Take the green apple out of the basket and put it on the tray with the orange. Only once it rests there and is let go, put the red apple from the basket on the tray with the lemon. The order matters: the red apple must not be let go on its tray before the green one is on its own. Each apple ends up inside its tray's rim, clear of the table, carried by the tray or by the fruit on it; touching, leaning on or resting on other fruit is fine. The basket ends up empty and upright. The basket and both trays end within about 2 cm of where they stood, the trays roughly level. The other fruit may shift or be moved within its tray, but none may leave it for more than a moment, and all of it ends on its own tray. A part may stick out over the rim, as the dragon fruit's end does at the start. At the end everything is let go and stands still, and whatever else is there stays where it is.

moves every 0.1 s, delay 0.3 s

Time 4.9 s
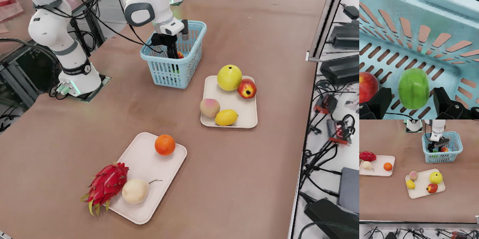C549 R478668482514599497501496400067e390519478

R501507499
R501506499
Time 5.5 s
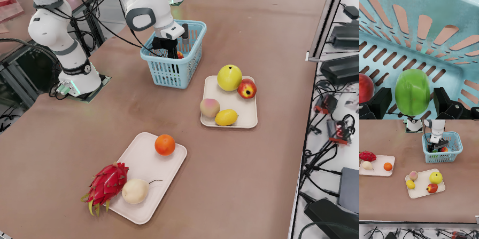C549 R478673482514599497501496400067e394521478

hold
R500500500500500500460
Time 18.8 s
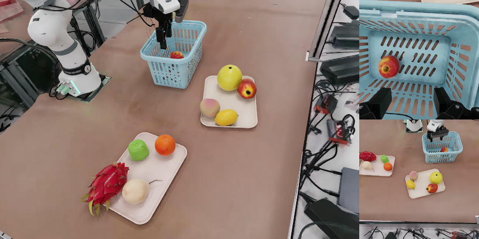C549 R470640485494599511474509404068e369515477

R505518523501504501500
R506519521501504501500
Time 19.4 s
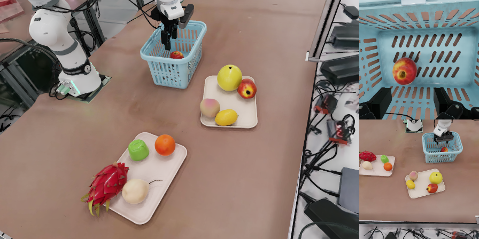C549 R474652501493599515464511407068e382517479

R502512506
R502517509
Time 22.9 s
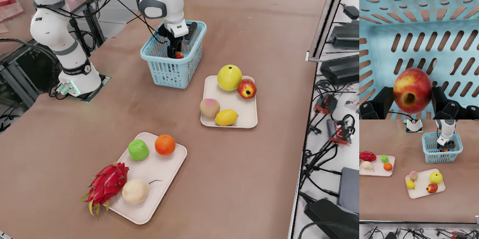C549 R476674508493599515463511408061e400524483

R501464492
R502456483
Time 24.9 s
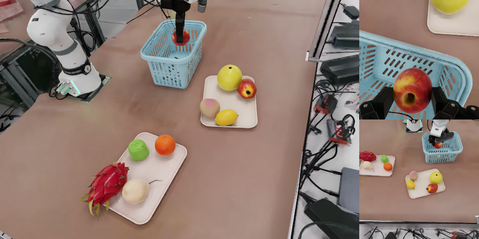C549 R486629477488599512493511401060e382517475

hold
R505494491500496500490
R510488482500493500490
R515487476501492500490
R516492477501491500490
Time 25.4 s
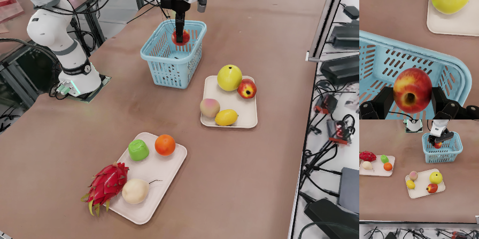C549 R486628476488599511495511401060e382517475

R517497479500491501490
R518498479500491501490
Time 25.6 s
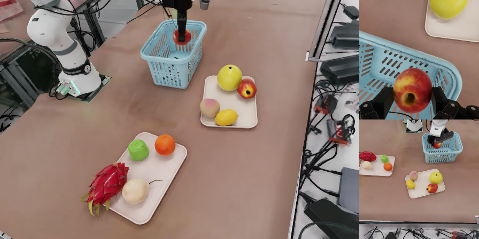C549 R488625472488599511500511401060e383517475

R520500479500491500490
R519503478500491500490
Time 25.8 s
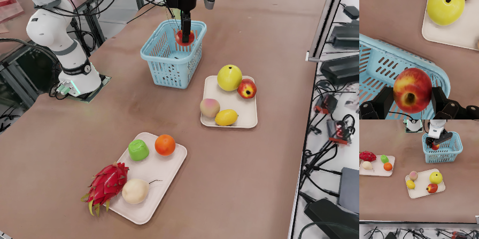C549 R492624466487599510508511401060e388518474

R519506480500491500490
R520508481501491501490
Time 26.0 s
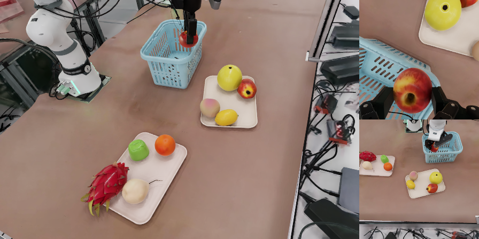C549 R496624462487599509515511402060e392520473

R520510481501491500490
R519511481500491500490
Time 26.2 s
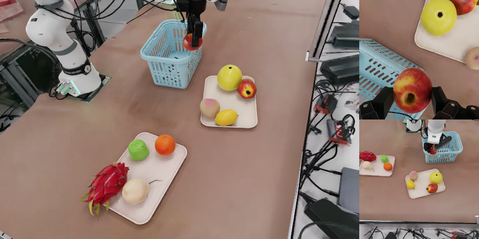C549 R500625458486599508522511403060e396522472

R518513483500491500490
R518514484500490500490
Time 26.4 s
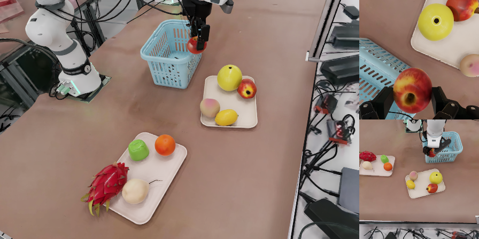C549 R504627453485599508528512405060e401524471

R519515483500491500490
R518515482500491500490
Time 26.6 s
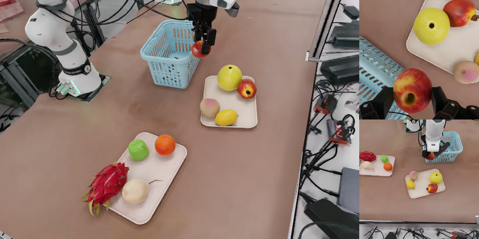C549 R507629451485599506533511406060e404526470

R518516483500491500490
R517517484500492500490
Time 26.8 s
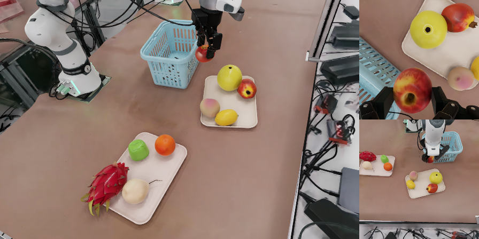C549 R510632447484599505540511409060e408529469

R517517484501492500490
R516517484501492500490
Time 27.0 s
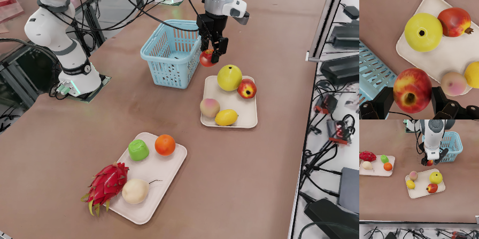C549 R515636442484599504547511413060e413533467

R516518484501492500490
R515518485500492500490
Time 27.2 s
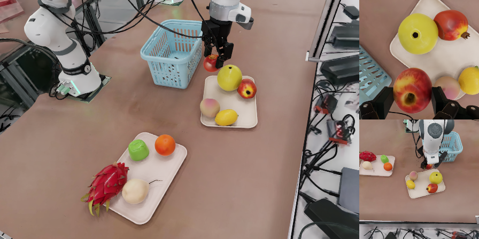C549 R517639440484599503551511415060e416536466

R515519486500493500490
R515520485500493500490
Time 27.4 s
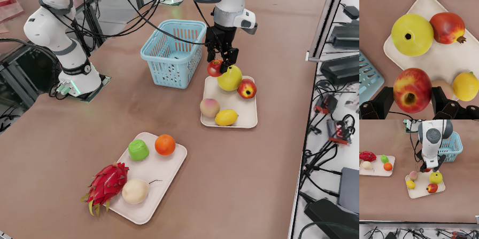C549 R520642436484599502556511418060e420539464

R515522485501493500490
R514522486501494500490
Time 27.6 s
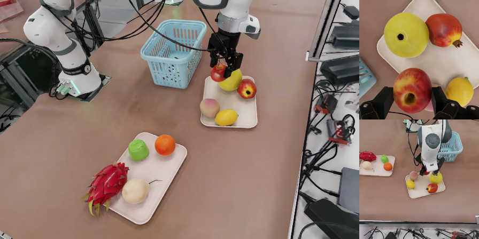C549 R524647433483599501562511422060e424544463

R512522488501494500490
R511523489500494500490
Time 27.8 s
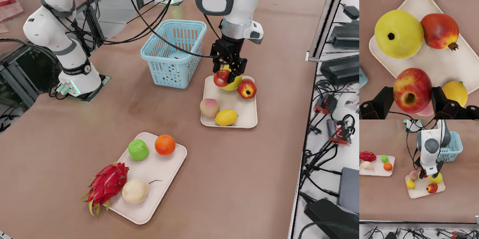C549 R526650430483599500565511425060e426547462

R510525491500495499490
R508525492500496499490
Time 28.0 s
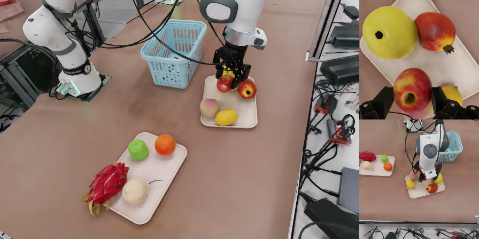C549 R528655427483599500568512428060e429552460

R505515495
R503511498501499500490
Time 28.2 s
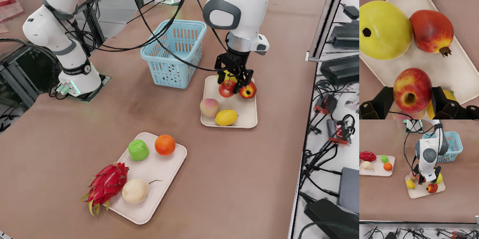C549 R530660425483599499571511431060e431556459

R502512501
R501516500501498500490
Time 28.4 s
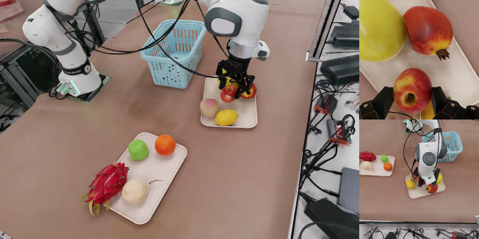C549 R531665423483599498573511433060e433559458

R502514499
R502508500
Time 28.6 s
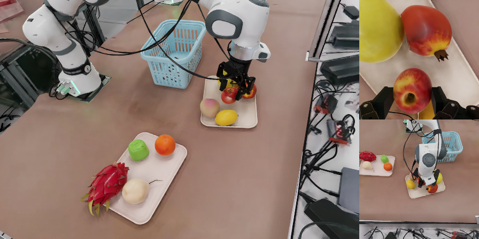C549 R531667423483598498573512433060e434561458

R501506500
R501506500
